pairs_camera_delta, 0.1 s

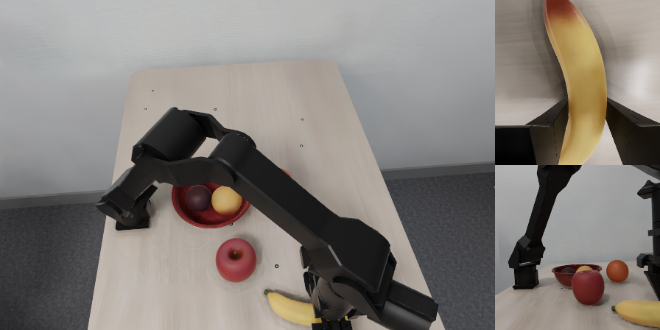R 124 252 575, 0 59 80, 7 80 -59, 35. Camera 633, 0 -60 -80

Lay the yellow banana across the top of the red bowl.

position x=+0 y=-4 z=-5 grip=-8
